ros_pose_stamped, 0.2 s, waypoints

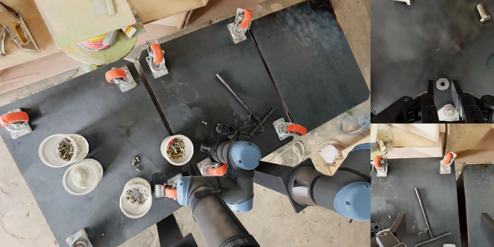R 370 -339 561, 50 2 -86, -1 -100 -3, 88. L 283 -22 21, -1 0 -100, -65 -76 1, 25. Camera 456 212 829, -3 -23 -97, -43 -87 22
right_pose: {position: {x: 0.3702, y: -0.3394, z: 0.5610}, orientation: {x: -0.966, y: 0.008, z: -0.260, w: 0.012}}
right_gripper: {position: 0.0876}
left_pose: {position: {x: 0.2829, y: -0.0220, z: 0.0213}, orientation: {x: 0.938, y: -0.346, z: -0.004, w: 0.002}}
left_gripper: {position: 0.0250}

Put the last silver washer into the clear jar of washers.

left_pose: {position: {x: 0.2830, y: -0.0221, z: 0.0162}, orientation: {x: 0.938, y: -0.347, z: -0.003, w: 0.002}}
left_gripper: {position: 0.0253}
